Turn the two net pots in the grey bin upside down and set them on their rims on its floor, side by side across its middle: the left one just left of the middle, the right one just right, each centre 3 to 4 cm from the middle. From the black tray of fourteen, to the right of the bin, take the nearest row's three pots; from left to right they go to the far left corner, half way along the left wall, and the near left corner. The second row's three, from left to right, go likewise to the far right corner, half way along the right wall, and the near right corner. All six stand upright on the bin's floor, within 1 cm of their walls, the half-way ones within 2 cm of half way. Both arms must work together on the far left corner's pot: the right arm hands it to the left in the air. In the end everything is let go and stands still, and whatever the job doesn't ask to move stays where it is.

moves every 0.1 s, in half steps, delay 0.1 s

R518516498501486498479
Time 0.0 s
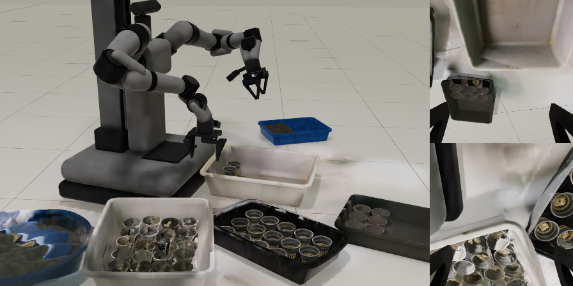C520 R494662646499600502595502468089e427574611 L546623713526596488535502594089e501585798

R534532495501470498479
R555550488499454496489
R563562495501444496500
R567570497501440496500
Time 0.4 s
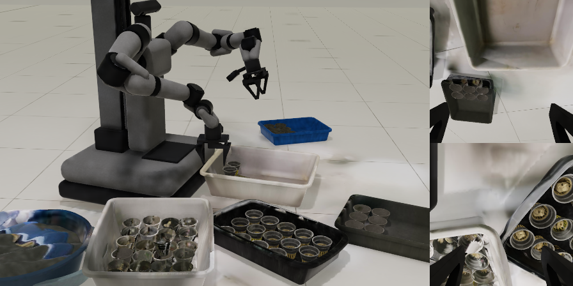C520 R502666644503600501599497486067e429576611 L546623713526596488535502594089e501585798

R572568496502440494500
R573566497502440494500
R572568496502440494500e563552519
R573568499502440494500e570556525
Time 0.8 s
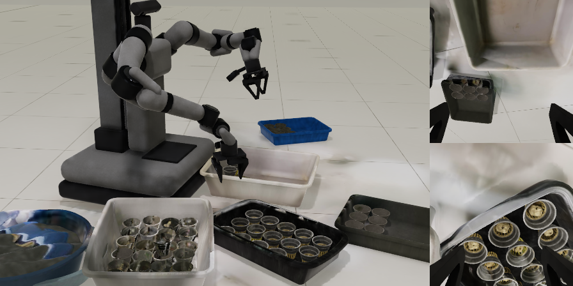C520 R518681642505600504594493534067e440587612 L546623713526596488535502594089e501585798

R578564501503440492500
R576564506503444491500
R564572511503448492500
R534566517503470499500
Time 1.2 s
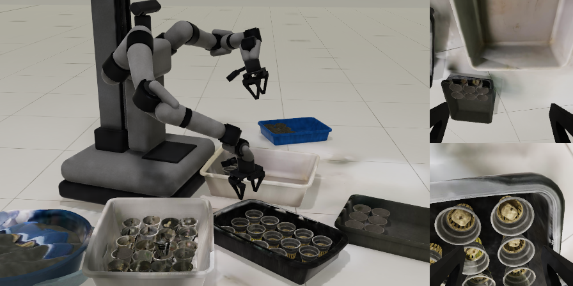C520 R531692639508599507575489565067e453598617 L546623713526596488535502594089e501585798

R515554523502490501500
R507528517
R501510509
hold
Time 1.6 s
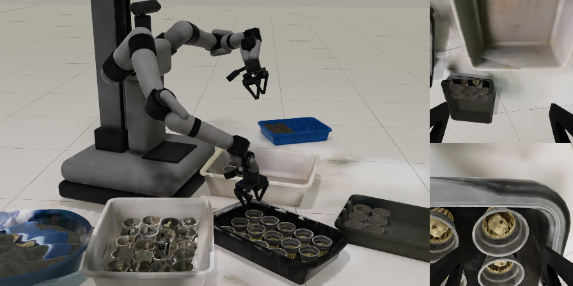C520 R535703641508599509566488574067e460606624 L546623713526596488535502594089e501585798

hold
hold
R505514498 L499510497494492511479
R510528495 L498522495489482524479
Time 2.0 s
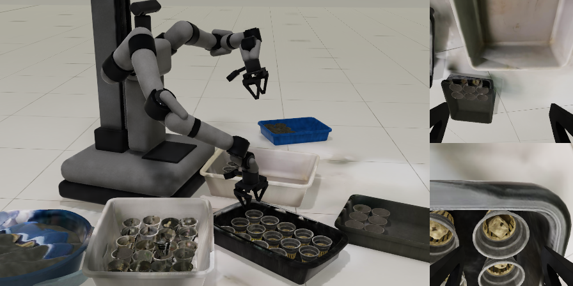C520 R535704641508599509566488574067e461607625 L546624713526596488534502594084e501585798

R513540498 L498538493482470538490
R507550509 L495546490479466548500e498490499
R503546514 L490554486477464551500e499490497
R503538516 L500542489479464546500
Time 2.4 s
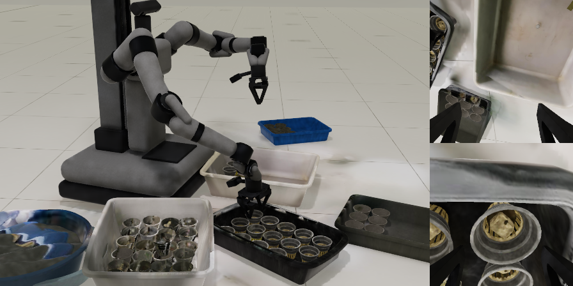C520 R538711639509599508566488574067e465610629 L544632711501598479512521597067e501587798

R503530514 L504532489477462545500
R502528511 L498546489478462549500
R502520513 L493554489477464551500
R501512515 L490552486477464551500
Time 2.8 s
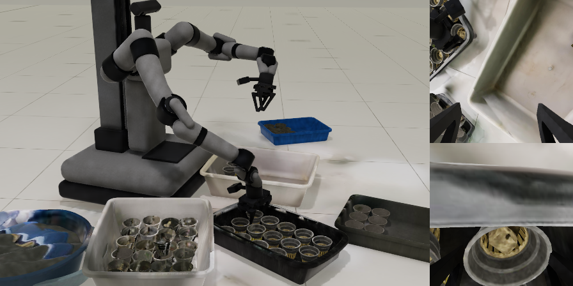C520 R539716639509599508566489574067e467613633 L545638709479590462478534591067e501590798

R499506515 L492552487478462549500
R499506515 L492552487478464549500
R498506512 L491554488477464551500
R498504512 L494554487479464552500
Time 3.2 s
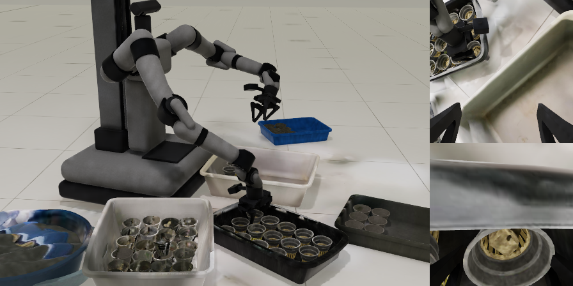C520 R539717639509599508566488574067e468614634 L544647707463572441444534576067e500597798

R498504512 L494552487479464552500
R497504514 L496550488477462551500
R498504512 L495552490478462549500
R497504509 L495556490480464550500
